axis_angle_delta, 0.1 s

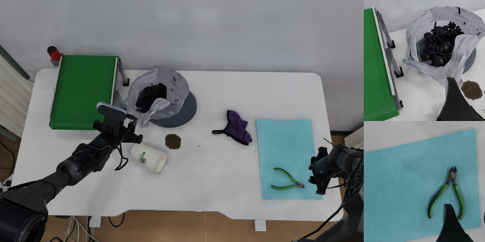R 242 -426 129, 0 -1 -100, -98 21 0, 35. L 382 161 264, 70 -27 -66, -34 -94 2, 35. Camera 43 -4 1116, 37 0 -93, 0 -100 -1

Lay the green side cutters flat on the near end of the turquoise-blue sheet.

right position: -0.3 0.2 0.1; rotation: 0.39 0.90 0.21 0.7; gripper: 3.6
left position: 0.0 0.0 0.0; gripper: 3.6
